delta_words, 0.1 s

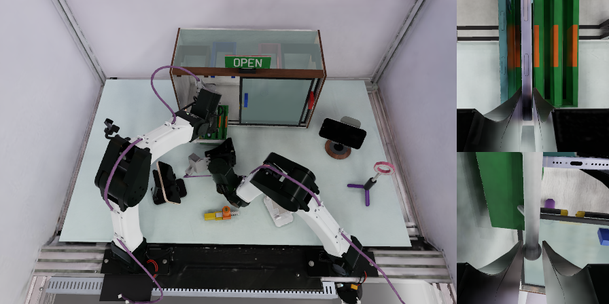R -17 900 572, -14 15 98, -1 -99 15, 19. L -87 853 618, 4 69 72, 100 -1 -5, 10. Camera 955, -2 86 51, 100 2 0

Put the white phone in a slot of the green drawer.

R right 3 near 1 tipaway 1 cw 1 tipright 1 close 19 L down 21 near 2 tipnear 1 close 10
